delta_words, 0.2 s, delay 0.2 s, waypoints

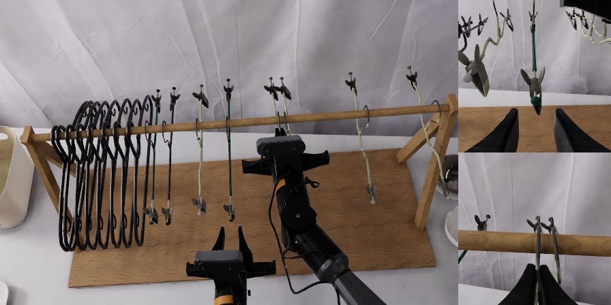R 45 744 535, -7 16 98, 100 -1 7, 2. L -58 819 358, 0 12 99, 100 0 0, 28. Camera 1075, -6 83 56, 100 8 0

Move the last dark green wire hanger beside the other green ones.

R right 1 tipaway 0 close 2 L right 1 down 6 away 40 tipaway 0 open 1
